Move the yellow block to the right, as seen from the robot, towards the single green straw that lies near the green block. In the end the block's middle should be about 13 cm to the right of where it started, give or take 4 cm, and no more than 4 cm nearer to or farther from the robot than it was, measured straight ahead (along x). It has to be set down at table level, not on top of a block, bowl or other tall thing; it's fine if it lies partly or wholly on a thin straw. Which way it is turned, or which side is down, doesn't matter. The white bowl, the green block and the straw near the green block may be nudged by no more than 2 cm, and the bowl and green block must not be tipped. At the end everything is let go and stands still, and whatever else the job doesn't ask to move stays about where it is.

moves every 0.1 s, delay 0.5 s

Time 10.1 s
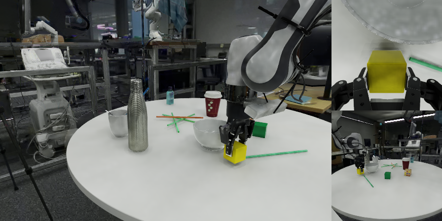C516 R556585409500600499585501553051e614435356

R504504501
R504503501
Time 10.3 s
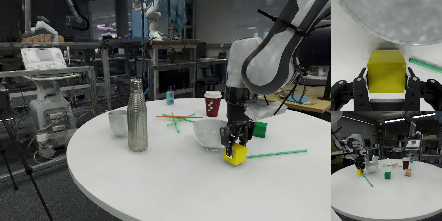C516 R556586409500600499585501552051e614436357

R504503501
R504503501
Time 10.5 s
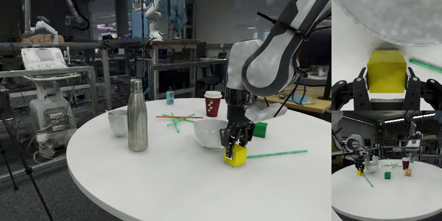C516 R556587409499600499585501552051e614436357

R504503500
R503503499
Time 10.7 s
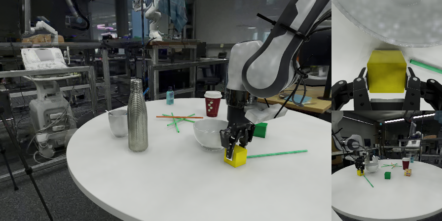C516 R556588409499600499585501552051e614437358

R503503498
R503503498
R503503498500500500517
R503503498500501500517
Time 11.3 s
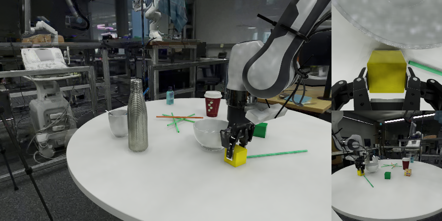C516 R557588410500600500585500553051e613437358

R500493499500500500523
R499486500500500500514
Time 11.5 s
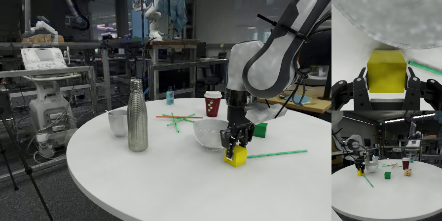C516 R557588410500600500584500554051e613437358

R499472500500500500506
R499459500
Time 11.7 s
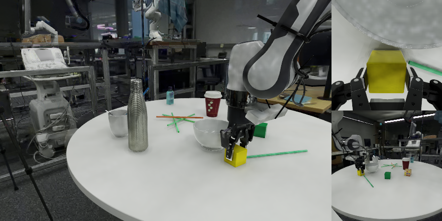C516 R557588410500600500584500553061e613437358

R501447498
R502440495
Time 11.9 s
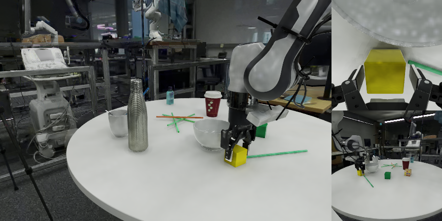C516 R558589409500600500585500553078e613437358

R503443493
R505448492
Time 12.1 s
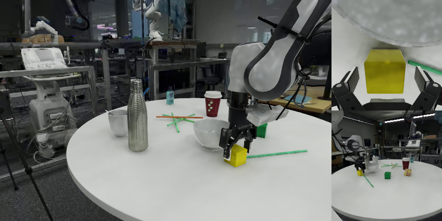C516 R557588410500600500585500553088e613437358

R505465491
R505478491
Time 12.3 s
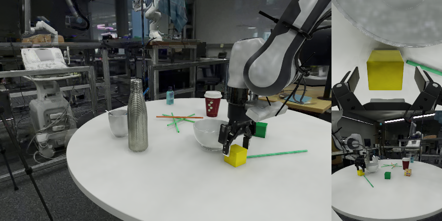C516 R556583411500600501584500553088e615434355

R505489490
R504493491
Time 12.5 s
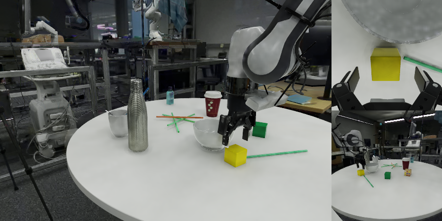C516 R556575412500600502585499553088e618431351

R503494492
R502493493
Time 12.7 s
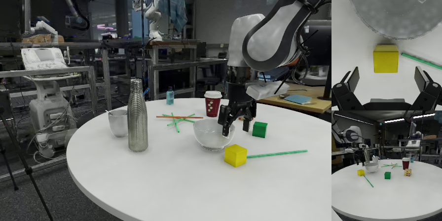C516 R556570412500600502585499553088e620429348

R502493494
R502494496
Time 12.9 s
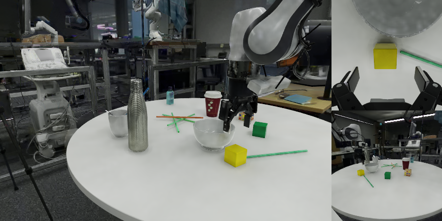C516 R556567412500600502585499553088e621428346

R501496498
R501498499
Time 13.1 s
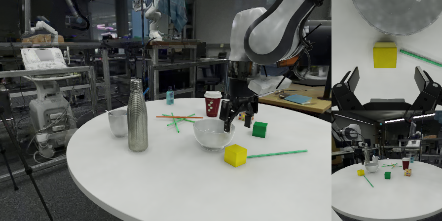C516 R557568411500600502585499553088e621428346

hold
hold
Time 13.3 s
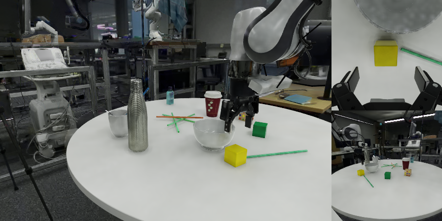C516 R557567410500600500585500553088e621428345

hold
hold
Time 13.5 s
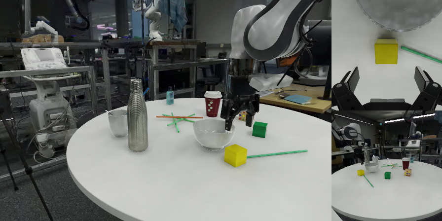C516 R557566410500600500585500553088e622427344

hold
hold
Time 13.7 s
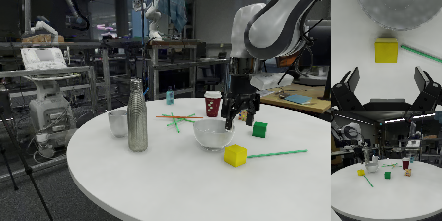C516 R557566409500600500585500553088e622427344

hold
hold
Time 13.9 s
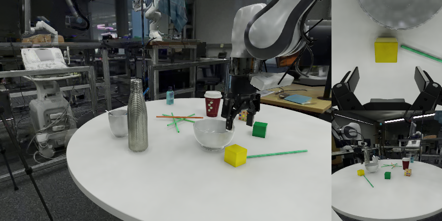C516 R558566409500600500585500553088e622427344

hold
hold
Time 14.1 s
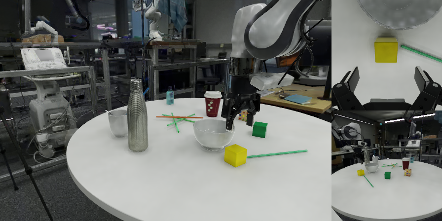C516 R558566409500600500585500553088e622427344

hold
hold
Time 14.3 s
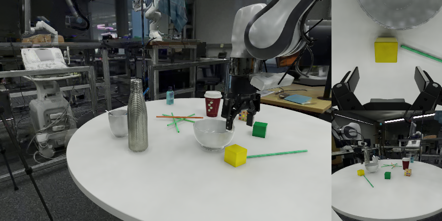C516 R558566409500600500585500553088e622427344

hold
hold
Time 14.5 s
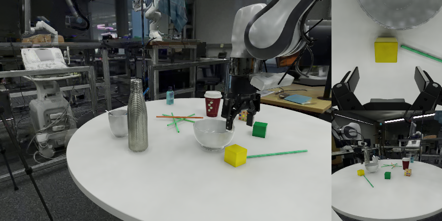C516 R558566409500600500585500553088e622427344

hold
hold
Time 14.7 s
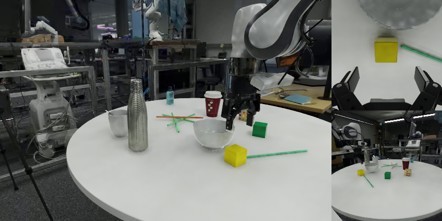C516 R558566409500600500585500553088e622427344

hold
hold
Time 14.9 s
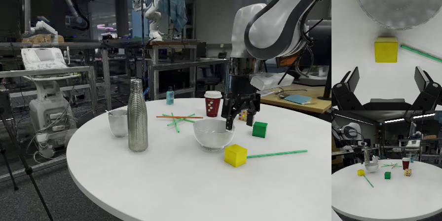C516 R558566409500600500585500553088e622427344

done
